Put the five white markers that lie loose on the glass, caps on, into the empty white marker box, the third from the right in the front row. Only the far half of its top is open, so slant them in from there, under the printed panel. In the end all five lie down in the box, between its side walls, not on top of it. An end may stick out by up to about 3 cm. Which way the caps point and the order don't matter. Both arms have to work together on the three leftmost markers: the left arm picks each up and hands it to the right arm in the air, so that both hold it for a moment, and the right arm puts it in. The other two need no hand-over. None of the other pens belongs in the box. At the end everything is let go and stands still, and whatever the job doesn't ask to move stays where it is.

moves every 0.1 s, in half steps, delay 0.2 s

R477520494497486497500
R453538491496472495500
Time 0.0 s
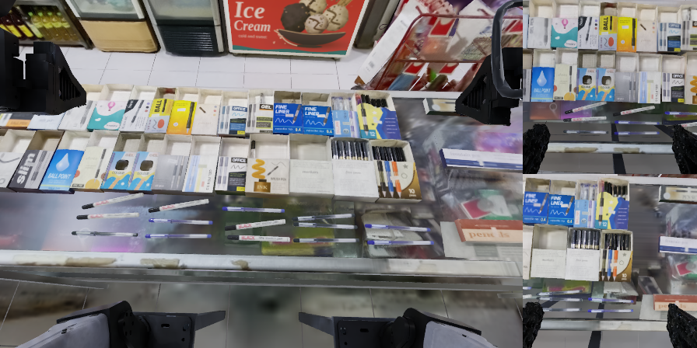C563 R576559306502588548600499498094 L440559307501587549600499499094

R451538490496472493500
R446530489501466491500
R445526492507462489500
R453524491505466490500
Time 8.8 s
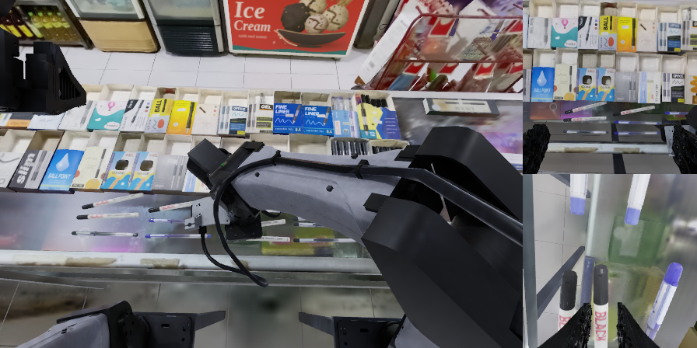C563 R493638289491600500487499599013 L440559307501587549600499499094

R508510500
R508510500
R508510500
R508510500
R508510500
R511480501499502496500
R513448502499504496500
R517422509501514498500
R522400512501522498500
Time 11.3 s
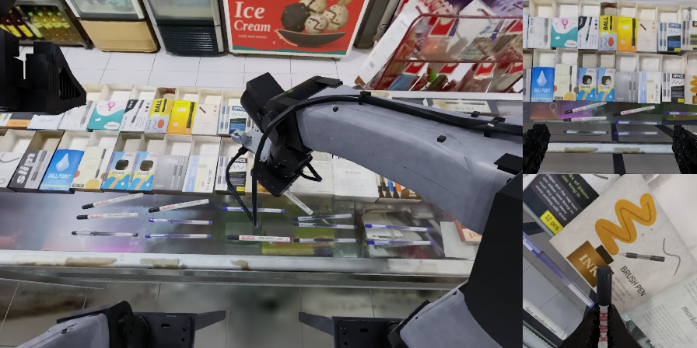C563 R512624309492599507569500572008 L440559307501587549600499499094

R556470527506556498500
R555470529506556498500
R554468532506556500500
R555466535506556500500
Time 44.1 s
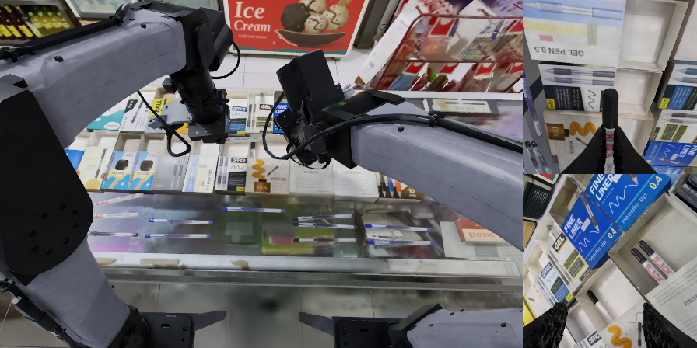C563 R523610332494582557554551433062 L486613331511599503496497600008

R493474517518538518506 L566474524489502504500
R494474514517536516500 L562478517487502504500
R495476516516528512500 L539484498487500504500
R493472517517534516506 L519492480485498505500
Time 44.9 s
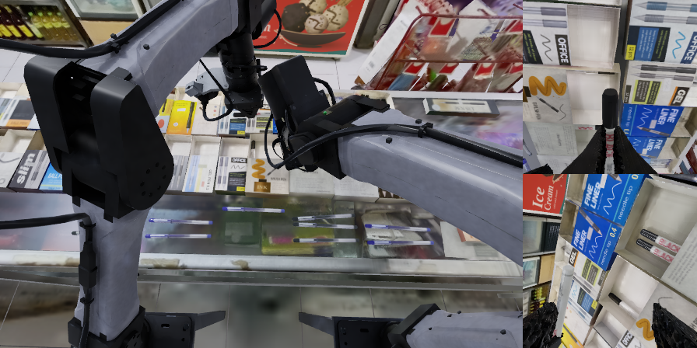C563 R520608330501578563523561424075 L499609342511599502498498600008

R496490543517536514500 L506496479492498502500
R497500539512526507500 L505496482492500500500
R496510541511516503479 L507498488
R496508541511512501479 L504500493
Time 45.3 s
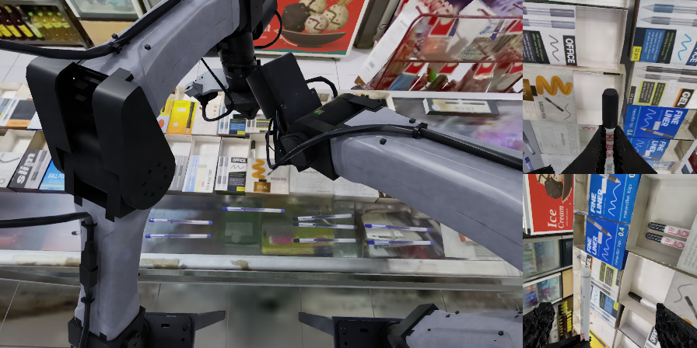C563 R520605332504575566506566425077 L499609340510599500498500600008

R495504544513508500489
R495506544512508498500
R497504545512506498500
R500506546512506498500
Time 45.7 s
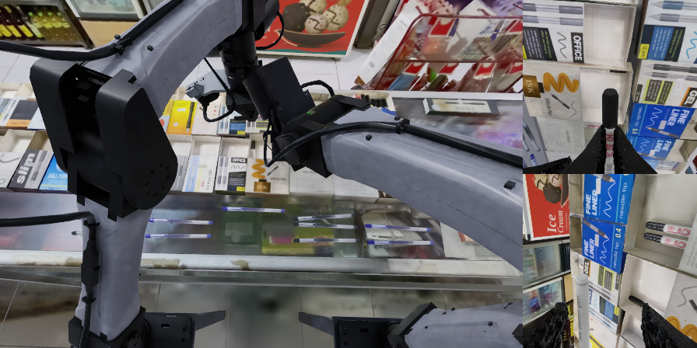C563 R519608333505575566503566425057 L500608339510599498498503600008

R499502544512506498500
R497500539510506499500
R496498535510504499500
R497494532510504499500
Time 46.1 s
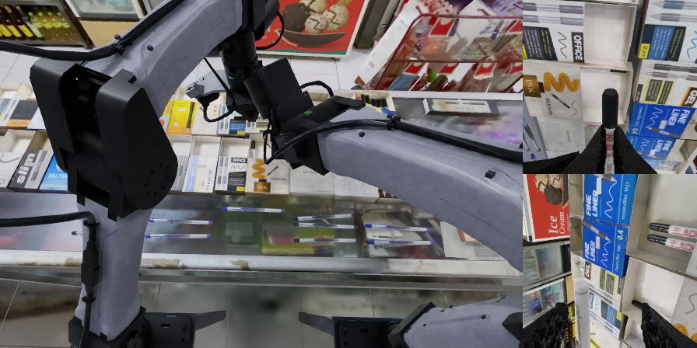C563 R519609335506574566502566425057 L500608339510599498498503600008

R497494532510504499500
R497496530510504497500
R497496526508504498500
R501496518508504498500
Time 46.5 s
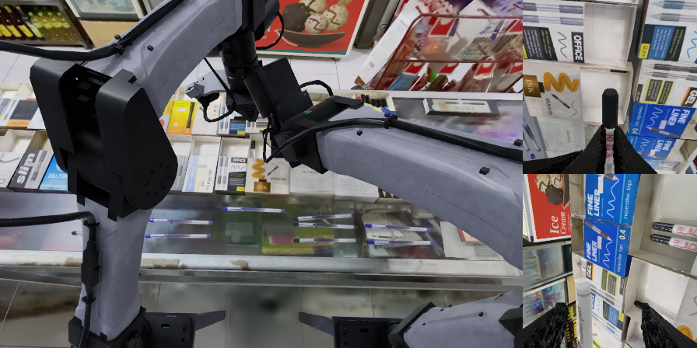C563 R519610337506573568501568426057 L500608339510599498498503600008

R503494510
R504496505
hold
hold
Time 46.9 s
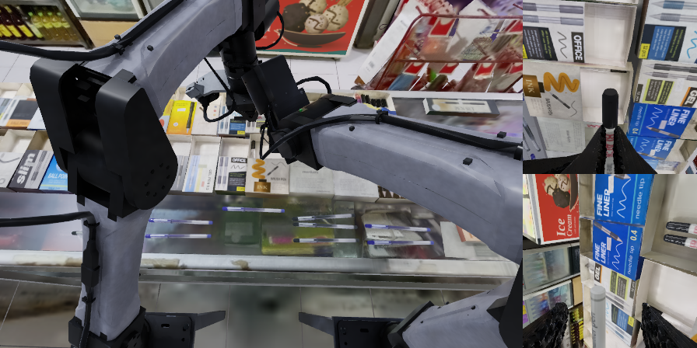C563 R519609339507571570500570429057 L500608339510599498498503600008

hold
R499504498
R499504498
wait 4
R499502498498498499460
R499502498498498501460
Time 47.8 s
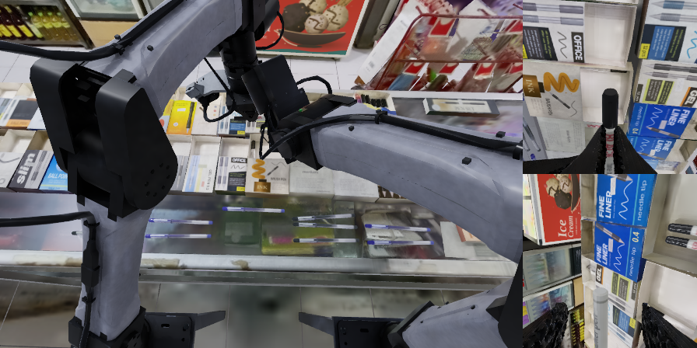C563 R519609340508571570500570429057 L500608339510599498498503600008

R499502498498498501469
R499500498498500501488
R499502496498500501495
R499502496498500501495
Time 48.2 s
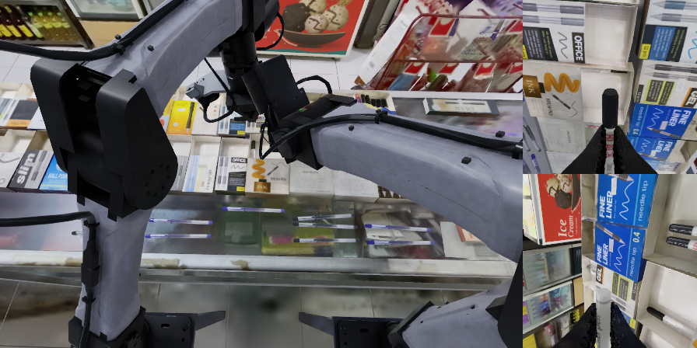C563 R519609340508571570501570429012 L500609339510599497498503600008

R499502496498500501495
hold
hold
hold
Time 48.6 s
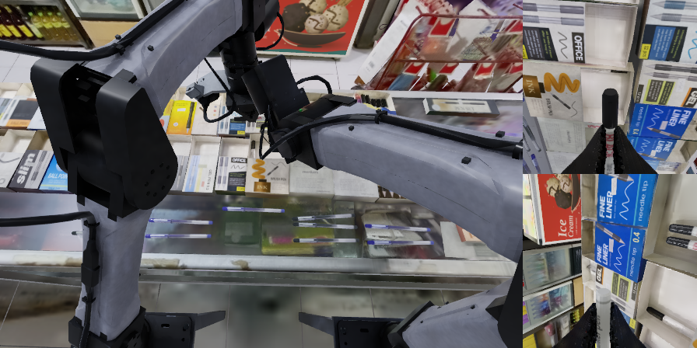C563 R519609340508571570501570429011 L500609339510599497498503600008

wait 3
L499500502502500499532
L499498502502500501532
L499498502502500501519
L501494502
R499498502 L501494502
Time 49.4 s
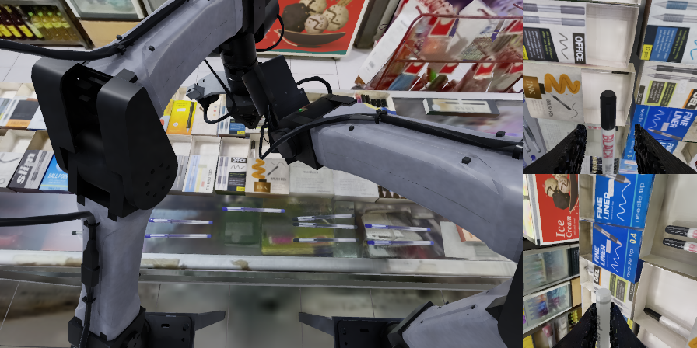C563 R519609339508572569501569428011 L500609339510599497498503600039

R499496502 L501494502
R499496502 L501464502509500495500
R499496502 L500434500515500493500
R502496506500492494490 L474444485515500493500
R507496508498484486490 L449452472515498493500
R510496514497476478490 L429464459513498496500
